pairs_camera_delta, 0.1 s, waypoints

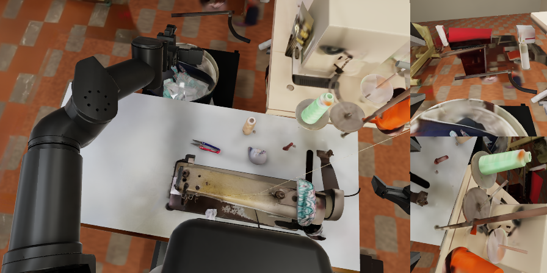R 503 94 683, -19 -57 80, 98 -20 9, 106. L -118 -356 902, 10 -61 79, -12 78 61, 60. Camera 944, 0 -30 -95

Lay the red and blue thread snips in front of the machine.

R: grip=+1 | L: position x=+10 y=+33 z=+0 rotation rx=-4.8 ry=-0.8 rz=+1.0 grip=+1
